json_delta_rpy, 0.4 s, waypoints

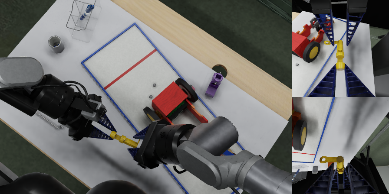R 240 105 140, -19 44 -87, -97 -21 11, 34. L 227 167 131, 12 -82 -56, -97 -21 10, 20. Camera 146 -2 1197, 19 14 -97, 59 -81 0

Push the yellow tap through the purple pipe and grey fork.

{"right": {"position": {"x": -0.6, "y": 4.5, "z": -6.8}, "rotation": {"roll": 0.1, "pitch": -0.1, "yaw": -0.1}, "grip": 0.29}, "left": {"position": {"x": 0.7, "y": -0.2, "z": 0.5}, "rotation": {"roll": 0.0, "pitch": 0.0, "yaw": -0.2}, "grip": 0.00}}
